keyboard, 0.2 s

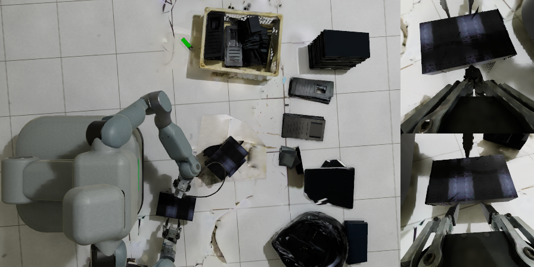R -92 1944 -500, 10 79 61, 99 1 -17, 52. L -67 1942 -360, -21 81 -56, -93 1 36, 0. Camera 2021, 3 100 -2, 100 -3 0

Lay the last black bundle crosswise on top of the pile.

R> d16 r19 w18 i1 e2 x1 L> d20 r17 w18 i1 e1 l1
